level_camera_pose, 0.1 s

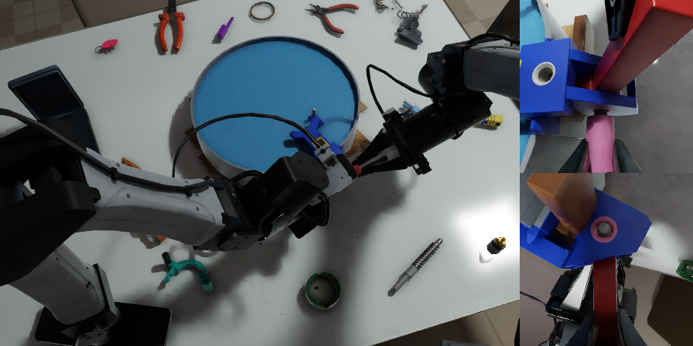R 108 636 343, -85 43 -30, 50 49 -71, 13. L 46 681 332, 49 67 56, 57 24 -79, 15. Camera 737, -6 88 47, 100 7 0
R527659336415543470550549429013 L511670333549567556557524421015

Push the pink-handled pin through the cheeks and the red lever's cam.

R527659336415543470550549429000 L513670334549567555556525421000
